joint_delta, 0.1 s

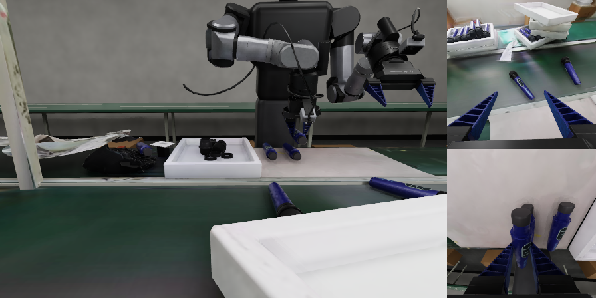R joints -72 -27 74 -95 -83 80 -6, 219 19 88, -24 10 -97, -6 -99 -9, 35. L joints -8 8 8 -137 14 84 91, 438 228 219, 79 -10 -60, -12 -99 1, 103. Camera 1073 -229 262, -97 -3 -26, -3 100 0

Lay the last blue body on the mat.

R505544505523518472489465
